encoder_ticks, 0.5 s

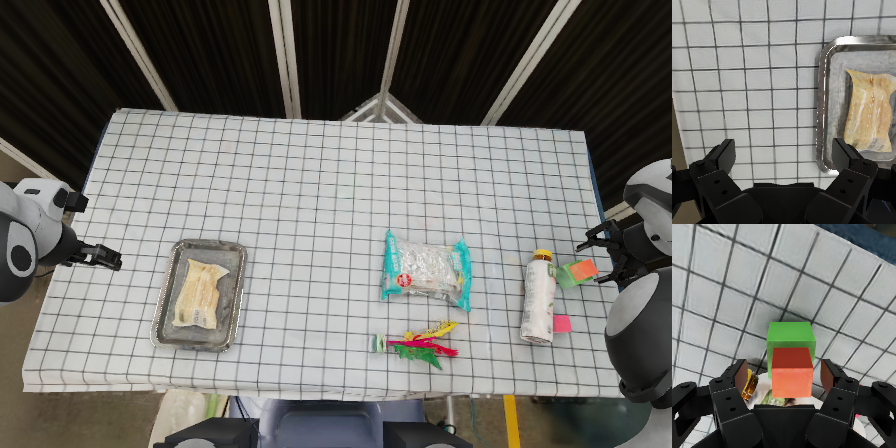R joints -16 31 -27 -110 24 122 -32, 446 -602 86, -9 23 -97, -94 -35 0, 65. L joints 2 -11 25 -148 7 138 -20, 386 443 182, 0 0 -100, -6 -100 0, 85. Camera 210 -6 865, 37 -2 -93, 2 -100 3
1868,2399,1744,801,2318,3437,1687,65,2075,1921,2330,363,2129,3614,1818,85

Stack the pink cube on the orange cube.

1902,2251,1690,697,2263,3408,1744,58,2075,1921,2330,363,2129,3614,1818,85
